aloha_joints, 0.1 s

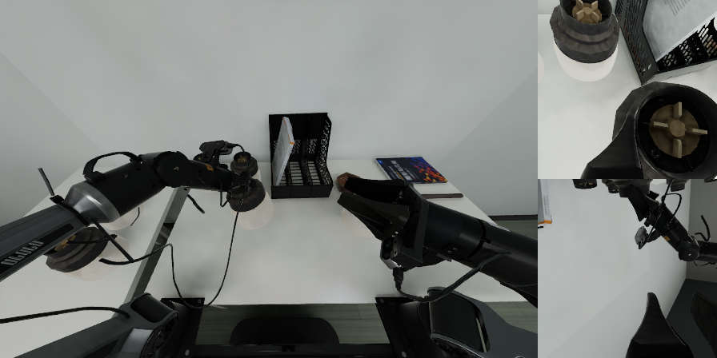R joints 59 34 -30 89 -2 97, 145 -80 348, 55 84 0, -83 54 12, 35. L joints -22 70 -55 -16 39 0, 299 136 207, 51 -39 -76, -30 -91 27, 76. Camera 1 40 539, 68 3 -73, 0 -100 -3
[-0.390, 1.215, -0.952, -0.277, 0.681, -0.007, 0.76, 1.032, 0.590, -0.527, 1.555, -0.030, 1.696, 0.35]

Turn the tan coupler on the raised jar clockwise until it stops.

[-0.252, 1.134, -1.063, -0.650, 0.930, -0.065, 0.59, 1.032, 0.590, -0.527, 1.555, -0.030, 1.696, 0.36]
